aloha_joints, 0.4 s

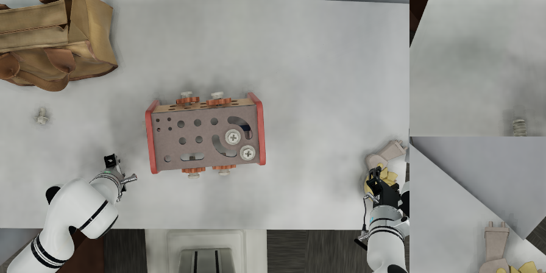R joints 18 75 -135 -114 -161 -90 -79, 287 -413 94, 31 -43 -85, -69 -71 11, 50. L joints -42 -102 120 76 -44 -93 -152, 304 216 47, -3 12 -99, 96 27 0, 31. Camera 489 4 858, -13 0 -99, 0 -100 0
[-0.731, -1.785, 2.088, 1.333, -0.768, -1.617, -2.655, 0.50, 0.307, 1.316, -2.360, -1.993, -2.806, -1.577, -1.376, 0.81]

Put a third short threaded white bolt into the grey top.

[-0.692, -1.701, 1.926, 1.543, -0.850, -1.657, -2.747, 0.29, 0.307, 1.316, -2.360, -1.993, -2.806, -1.577, -1.376, 0.82]
